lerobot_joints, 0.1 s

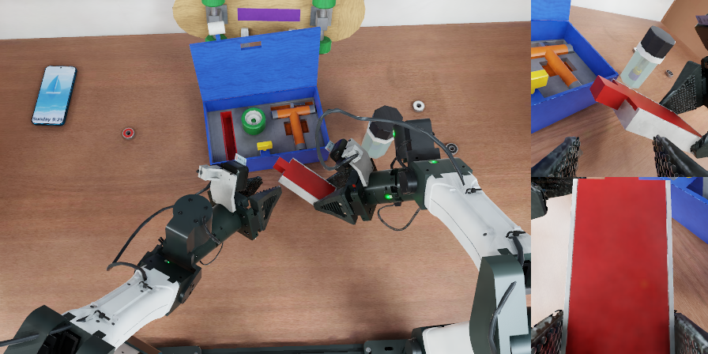R joints 4 91 51 -33 -53 -39, 291 -92 114, 12 81 -58, 81 -41 -41, 57. L joints -30 80 20 41 17 -22, 298 21 143, 64 -71 -29, -57 -70 44, 46. Camera 23 20 891, 37 0 -93, -3 -100 -1
{"right_j1.pos": 4.0, "right_j2.pos": 91.2, "right_j3.pos": 50.7, "right_j4.pos": -32.9, "right_j5.pos": -53.2, "right_j6.pos": -38.8, "right_grip.pos": 63, "left_j1.pos": -29.8, "left_j2.pos": 79.6, "left_j3.pos": 20.2, "left_j4.pos": 40.8, "left_j5.pos": 17.0, "left_j6.pos": -21.6, "left_grip.pos": 51}

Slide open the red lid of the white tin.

{"right_j1.pos": 4.7, "right_j2.pos": 92.6, "right_j3.pos": 48.3, "right_j4.pos": -34.0, "right_j5.pos": -47.1, "right_j6.pos": -55.1, "right_grip.pos": 18, "left_j1.pos": -23.4, "left_j2.pos": 81.3, "left_j3.pos": 22.6, "left_j4.pos": 32.9, "left_j5.pos": 32.9, "left_j6.pos": -4.2, "left_grip.pos": 51}
